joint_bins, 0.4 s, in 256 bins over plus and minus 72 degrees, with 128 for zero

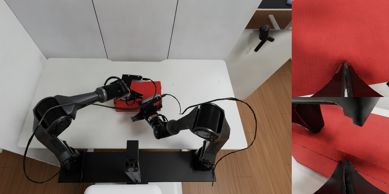R joints 68 102 -29 52 -47 -23, 254 -13 114, 78 41 -47, 47 -88 0, 0. L joints -48 99 -64 20 44 -54, 291 53 137, 35 -6 -93, -14 -99 1, 0. Camera -143 -25 933, 48 -2 -88, -1 -100 1

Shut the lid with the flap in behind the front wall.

129 134 123 129 127 129 0 128 128 129 128 127 127 0
